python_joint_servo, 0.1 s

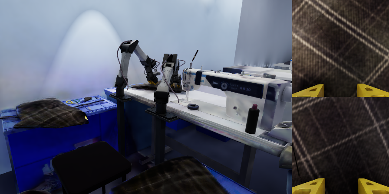R joints 34 148 133 -48 4 4, 505 106 43, 41 21 -89, 49 -87 2, 30. L joints 12 105 65 -23 6 7, 417 302 49, 46 0 -89, 5 -100 3, 29. Camera -728 -972 410, 61 74 -28, 77 -63 1
right.servo_j([0.598, 2.585, 2.329, -0.842, 0.069, 0.075])
right.gripper.move(0.030)
left.servo_j([0.204, 1.834, 1.133, -0.403, 0.104, 0.125])
left.gripper.move(0.029)

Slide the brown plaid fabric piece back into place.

right.servo_j([0.646, 2.633, 2.416, -0.879, 0.082, 0.146])
left.servo_j([0.269, 1.876, 1.196, -0.439, 0.135, 0.236])
left.gripper.move(0.030)
